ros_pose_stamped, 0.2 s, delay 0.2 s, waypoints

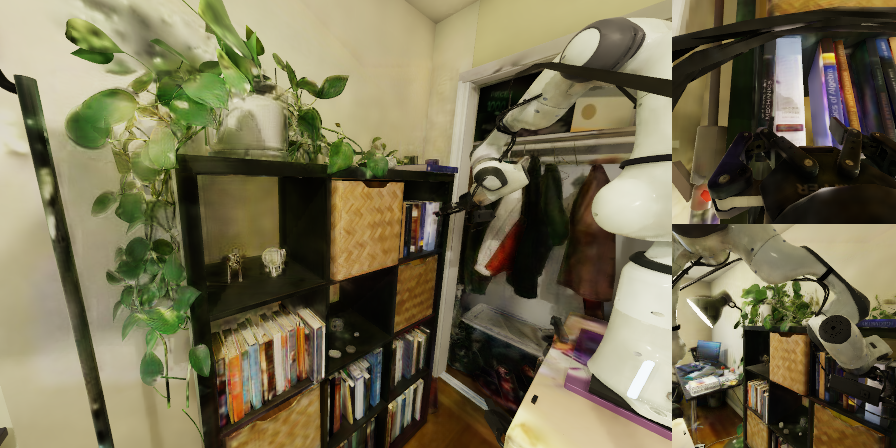R 587 -345 -192, 83 -4 -55, 7 100 3, 79. Camera 66 683 -46, 77 -61 -19, -61 -79 2
pose: {position: {x: 0.5867, y: -0.3454, z: -0.1919}, orientation: {x: 0.036, y: 0.880, z: -0.005, w: 0.474}}
gripper: {position: 0.0795}

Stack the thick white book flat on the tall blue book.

pose: {position: {x: 0.5864, y: -0.3487, z: -0.1902}, orientation: {x: 0.037, y: 0.878, z: -0.020, w: 0.476}}
